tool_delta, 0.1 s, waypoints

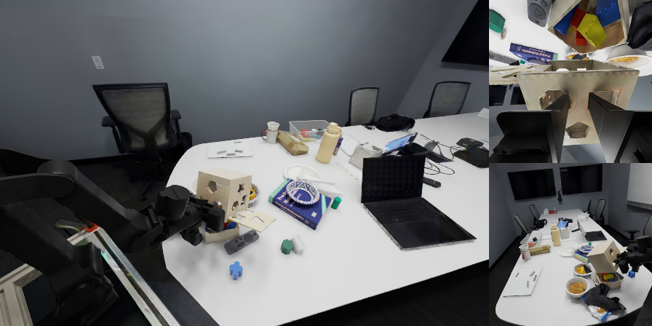R -94 448 379, 49 42 76, -87 15 48, 22. Camera 643, 2 59 81, 100 -3 0

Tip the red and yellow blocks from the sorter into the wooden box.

R501500499500500500478
